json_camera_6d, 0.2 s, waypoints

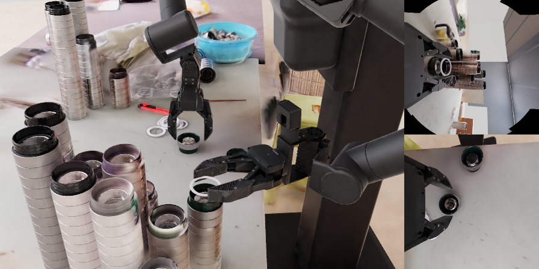R -40 13 1226, -1 85 53, -100 -3 4, 84. L 4 91 750, -90 23 -37, -44 -47 77, 56. Camera 695, 1 -85 -53
{"right": {"position": [-0.040, 0.013, 1.226], "rotation": [-0.052, 0.525, -0.850, -0.999, -0.032, 0.042], "gripper": 0.084}, "left": {"position": [0.004, 0.091, 0.750], "rotation": [0.003, -0.851, -0.525, -0.436, -0.473, 0.766], "gripper": 0.056}}

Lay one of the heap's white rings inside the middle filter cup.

{"right": {"position": [-0.040, 0.018, 1.229], "rotation": [-0.053, 0.524, -0.850, -0.999, -0.032, 0.042], "gripper": 0.083}, "left": {"position": [0.003, 0.095, 0.752], "rotation": [0.007, -0.850, -0.527, -0.435, -0.477, 0.764], "gripper": 0.051}}
